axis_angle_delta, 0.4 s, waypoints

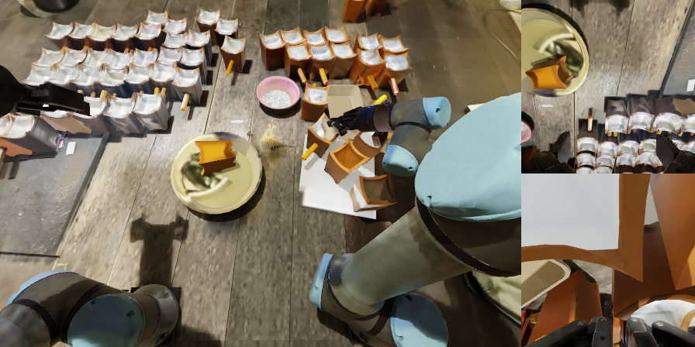R 574 -244 117, 45 54 -71, -74 67 5, 11. L 371 369 422, 46 0 -89, -2 100 -1, 88. Camera 78 4 770, 42 0 -91, 0 -100 0

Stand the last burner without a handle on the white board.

right position: -0.1 0.1 -0.2; rotation: 1.00 -0.04 0.01 0.4; gripper: 2.8
